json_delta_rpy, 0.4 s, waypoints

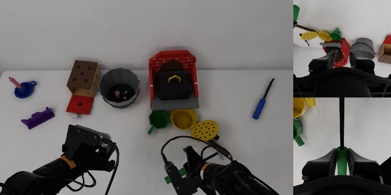R 232 -125 105, 24 21 -95, -84 -44 -31, 19. L 283 108 204, 54 -45 -71, 37 89 -27, 34. Camera 143 -3 776, 44 0 -90, 0 -100 0

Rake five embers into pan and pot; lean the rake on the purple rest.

{"right": {"position": {"x": 13.6, "y": 12.3, "z": 37.0}, "rotation": {"roll": 10.7, "pitch": -17.7, "yaw": -2.2}, "grip": 0.00}, "left": {"position": {"x": 4.9, "y": -16.5, "z": 16.6}, "rotation": {"roll": -13.6, "pitch": 14.2, "yaw": 7.2}}}
